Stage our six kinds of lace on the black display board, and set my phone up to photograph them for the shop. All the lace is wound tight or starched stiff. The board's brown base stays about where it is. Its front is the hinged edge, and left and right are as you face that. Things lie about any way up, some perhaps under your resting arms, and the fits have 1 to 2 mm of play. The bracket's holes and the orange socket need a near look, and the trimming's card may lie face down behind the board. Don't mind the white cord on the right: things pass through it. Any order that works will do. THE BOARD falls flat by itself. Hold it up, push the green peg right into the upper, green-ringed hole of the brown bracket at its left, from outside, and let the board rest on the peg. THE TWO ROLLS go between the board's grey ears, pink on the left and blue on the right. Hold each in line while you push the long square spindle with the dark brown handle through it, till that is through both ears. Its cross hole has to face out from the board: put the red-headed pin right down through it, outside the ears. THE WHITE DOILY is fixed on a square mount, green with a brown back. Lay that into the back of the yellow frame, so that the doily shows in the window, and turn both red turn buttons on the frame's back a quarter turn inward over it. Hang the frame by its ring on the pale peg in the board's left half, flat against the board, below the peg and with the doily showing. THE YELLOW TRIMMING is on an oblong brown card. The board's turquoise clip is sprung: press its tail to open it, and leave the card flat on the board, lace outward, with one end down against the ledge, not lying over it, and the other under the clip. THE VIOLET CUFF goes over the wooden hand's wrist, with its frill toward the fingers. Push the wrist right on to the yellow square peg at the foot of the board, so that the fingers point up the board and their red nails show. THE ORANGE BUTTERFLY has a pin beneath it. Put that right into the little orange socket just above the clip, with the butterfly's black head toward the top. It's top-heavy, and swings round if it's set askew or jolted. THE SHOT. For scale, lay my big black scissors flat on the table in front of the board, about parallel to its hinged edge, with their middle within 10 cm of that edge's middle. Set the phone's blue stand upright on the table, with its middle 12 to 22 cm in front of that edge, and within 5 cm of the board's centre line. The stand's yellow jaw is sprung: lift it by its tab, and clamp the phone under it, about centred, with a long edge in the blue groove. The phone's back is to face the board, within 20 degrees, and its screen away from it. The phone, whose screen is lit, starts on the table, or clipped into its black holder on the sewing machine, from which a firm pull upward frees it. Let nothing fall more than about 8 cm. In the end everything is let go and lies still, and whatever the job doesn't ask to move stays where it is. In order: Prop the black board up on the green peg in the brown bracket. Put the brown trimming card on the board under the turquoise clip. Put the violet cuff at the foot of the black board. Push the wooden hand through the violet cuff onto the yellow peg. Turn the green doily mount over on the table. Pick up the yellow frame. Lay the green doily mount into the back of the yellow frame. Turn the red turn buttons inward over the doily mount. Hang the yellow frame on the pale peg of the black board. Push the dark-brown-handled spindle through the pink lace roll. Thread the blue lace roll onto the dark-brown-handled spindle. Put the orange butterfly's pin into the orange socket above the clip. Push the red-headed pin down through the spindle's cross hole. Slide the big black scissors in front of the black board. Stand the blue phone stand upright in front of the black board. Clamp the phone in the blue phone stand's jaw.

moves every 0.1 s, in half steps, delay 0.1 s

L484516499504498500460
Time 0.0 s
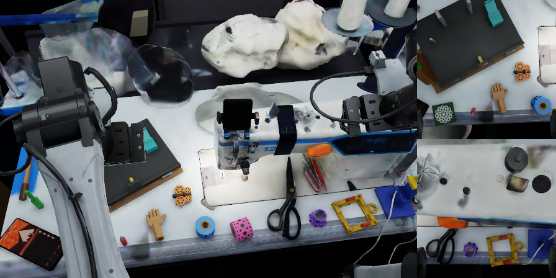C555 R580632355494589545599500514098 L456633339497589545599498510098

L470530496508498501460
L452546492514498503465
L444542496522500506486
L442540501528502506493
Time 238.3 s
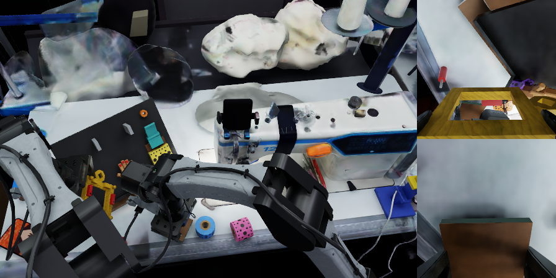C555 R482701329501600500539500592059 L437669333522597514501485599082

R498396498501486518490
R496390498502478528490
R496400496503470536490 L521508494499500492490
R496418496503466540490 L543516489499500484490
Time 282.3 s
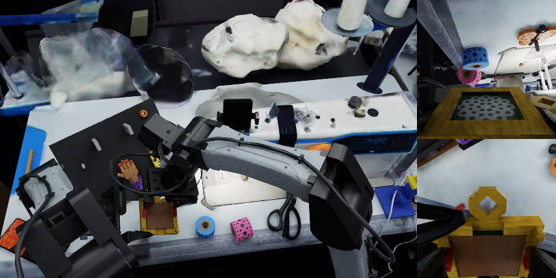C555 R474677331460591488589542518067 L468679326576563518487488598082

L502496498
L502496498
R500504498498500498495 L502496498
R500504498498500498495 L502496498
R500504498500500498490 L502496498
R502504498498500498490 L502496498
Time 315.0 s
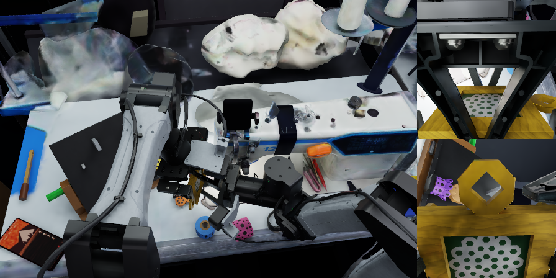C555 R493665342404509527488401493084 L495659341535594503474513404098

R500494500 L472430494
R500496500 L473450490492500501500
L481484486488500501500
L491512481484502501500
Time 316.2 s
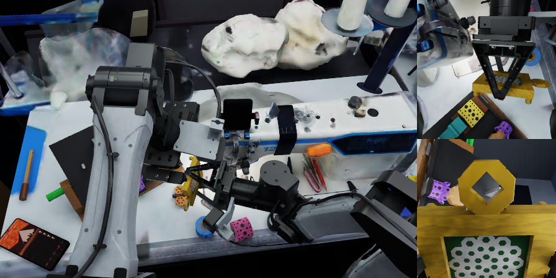C555 R490665341405509530490401497084 L492635339536590524480533408098

R473500510467526513490 L506434502527482494500
R475500516465530515490 L506426504531480492500
R477498516469526514490 L503436510527482494500
R475500516467528513490 L501426512533480495500
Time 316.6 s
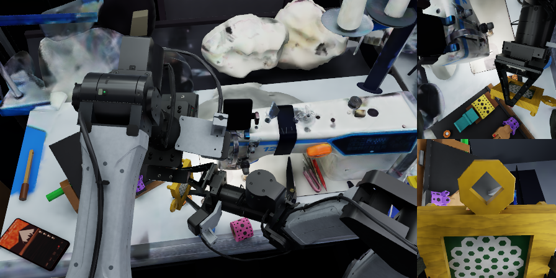C555 R484666340408509537495401512084 L493625338537585537487544411098

R474502518463532515490 L501420514535480495500
R479504514467526511490 L501434516531482494500
R477512514463528511490 L499424516535480495500
R479518516459530511490 L499418516537476493500
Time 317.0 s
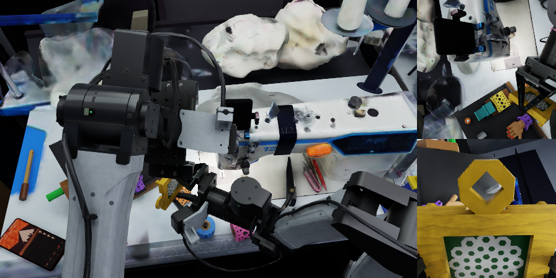C555 R479665340411508546503403524084 L494614336536578551494557418098

R479518512465526509490 L499428518533480495500
R477520510461528509490 L496432520531480494500
R475520514457532511490 L494440522529480494500
R465520511453534512490 L496454524522484496500
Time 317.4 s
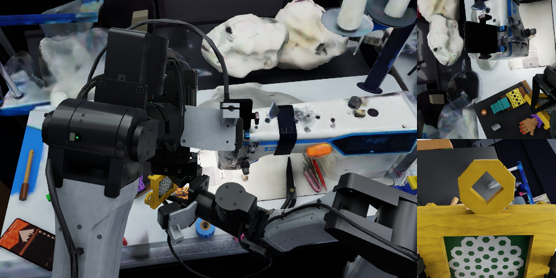C555 R475666341416511554512408538084 L495605335534570563500567426098

R463522509451536514490 L494466524516488495500
R469528512449538512490 L492474523512490497500
R471532512447538512490 L494480524512492497500
R471532512447540512490 L496484524510492497500
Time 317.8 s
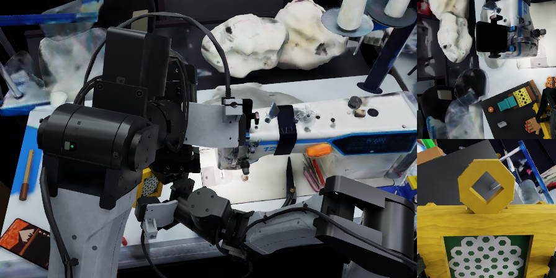C555 R467665340423517562525419553084 L495602335533567567502570429098

R471534510447540512490 L496486524510492497500
R471536508449538510490 L496490520508494499500
R473538506449538510490 L499494514
R473538506449538510490 L499498508
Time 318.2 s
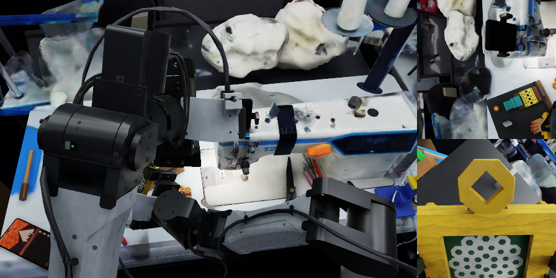C555 R459666341432526568541436565084 L495600338531564570505573432098

R474538504449538510490
R474538502449538508490
R476542502449538508490
R478542500449538506490
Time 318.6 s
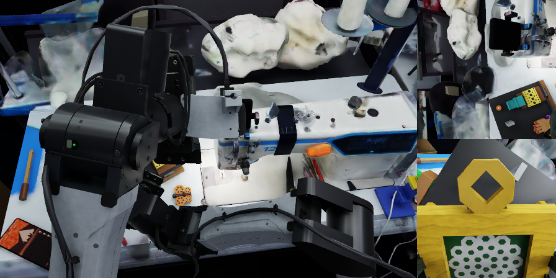C555 R451667341440536571556455570084 L495600339531563571505574432098

R480544498449538506490
R482544497449538506490
R482544495449538506490
R480548496450538504490
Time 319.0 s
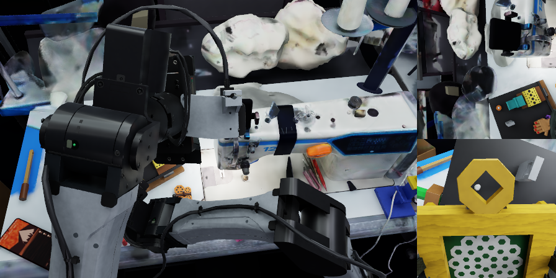C555 R443669341447548570569477568084 L495600339531563571505574432098

R478552500450536504490
R484558505458530501490
R496562506466522495490
R503562510475516492490
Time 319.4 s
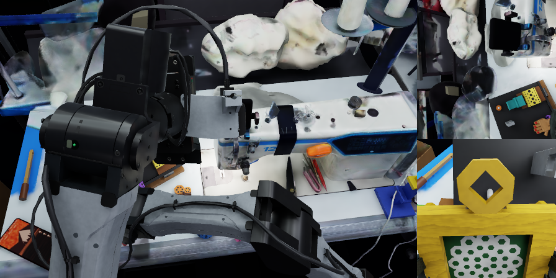C555 R436671342453558567580495560084 L495600339531563571505574432098

R505552510481512492490
R505540510486508495490
R507530513490506495490
R505526514492504495490
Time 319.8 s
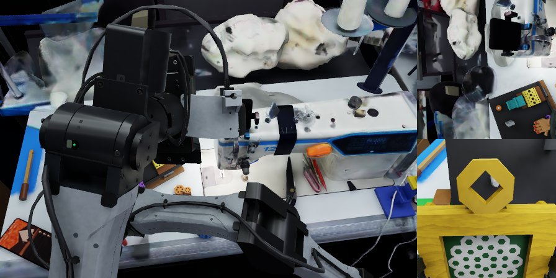C555 R435676342456563564582499557084 L495600339531563571505574432098

R499526514494502496490
R499530516494502496490
R501532514494502496490
R503528512494502496490
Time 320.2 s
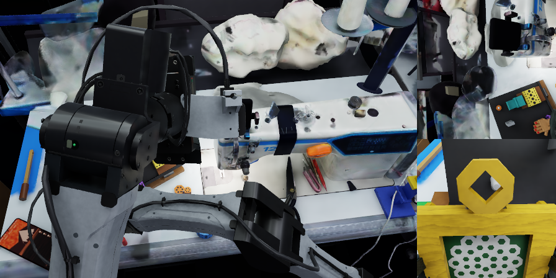C555 R434678343456564563582500557084 L495600339531563571505574432098

R503520508496502496490
R504514506
R504512506
R506514506
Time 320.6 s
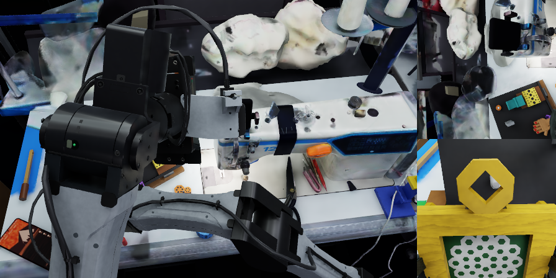C555 R433679344456564563582501557084 L495600339531563571505573432098

R506514506
R508516505
R508514505
R506508502
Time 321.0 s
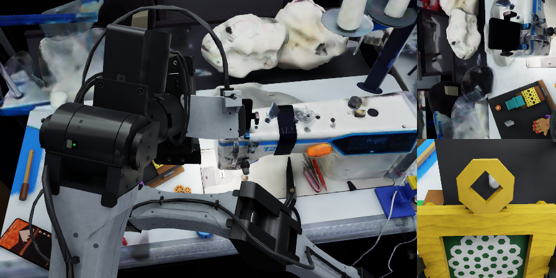C555 R433680345457565563583500556084 L495600339531563571505573432098

R502504500
hold
hold
hold
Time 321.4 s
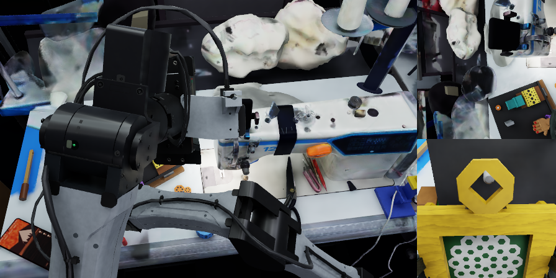C555 R434681345458566562583500556084 L495600339531563571505573432098

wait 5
R500502502
R498504506
R498506506
R495508508
R495510510500502498490
R495508512
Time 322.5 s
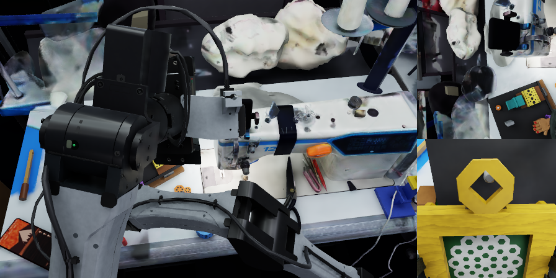C555 R434682345458566562583500556084 L495600339531563571505573432098

R497506510
R502508506
R502506506
R499506508
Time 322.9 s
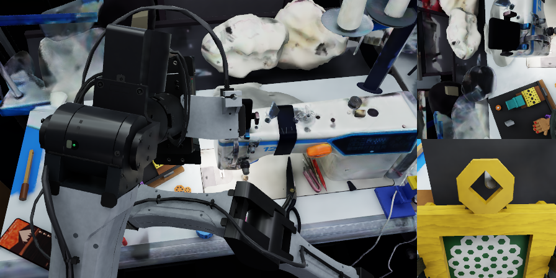C555 R433683346459566563583500555084 L495600339531563571505573432098

R499506508
R499508508
R499508508
R500508506
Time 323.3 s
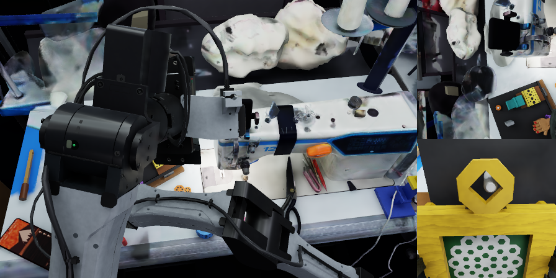C555 R432683347459566563584500555084 L495600339531563571505573432098

R498506506
R498506506
R497508508
R497510510
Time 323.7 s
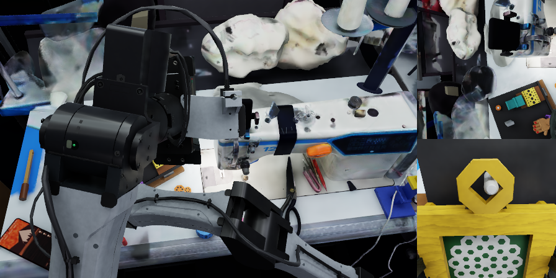C555 R432684348459566563584500555084 L495600339531563571505573432098

R497510510
R498506506
R500504504
R502504502
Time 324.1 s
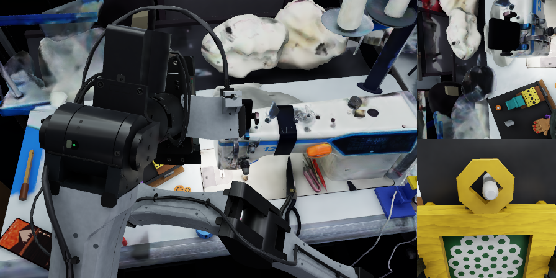C555 R431685349459566563584500555084 L495600339531563571505573432098

R502504502
R502504502
R502504502
R502504502
R502504502
R500500500
hold
